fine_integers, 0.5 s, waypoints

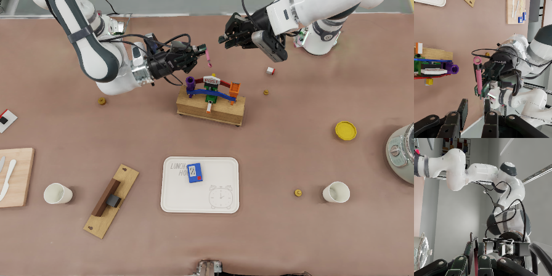R 331 -11 387, -22 95 24, -8 -26 96, 8. L 341 57 438, -12 -74 -66, 0 -66 75, 22. Camera 852 20 1050, -33 -2 -94, -1 100 -2
33137,-1100,38696,3365,-18675,-24101,778,34065,5694,43756,22923,-574,-1358,2247

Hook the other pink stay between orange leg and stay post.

32978,-1345,39645,2502,-19118,-24157,0,33931,5407,44046,22723,-434,-1397,2252
